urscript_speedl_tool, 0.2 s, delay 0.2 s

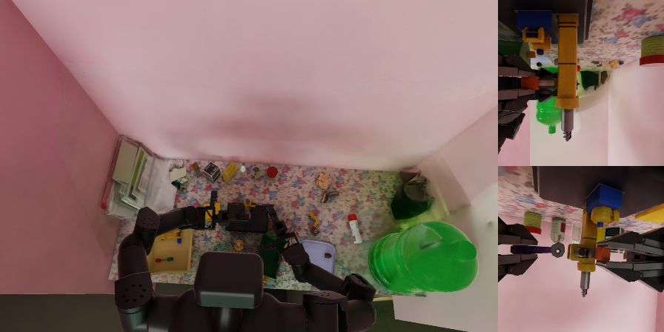R 103 1289 352, -40 4 92, -9 -100 0, 13. L -7 1292 310, 100 0 2, 0 -100 0, 18. Camera 1399, 0 92 40, 100 -1 0

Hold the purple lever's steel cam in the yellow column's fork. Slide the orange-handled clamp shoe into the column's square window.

speedl(in_tool([0.000, 0.000, 0.000, 0.00, 0.00, 0.00]), a=5) # right
rq_move(255) # right
speedl(in_tool([0.014, -0.001, 0.000, 0.00, 0.00, 0.00]), a=5) # left
rq_move(255) # left
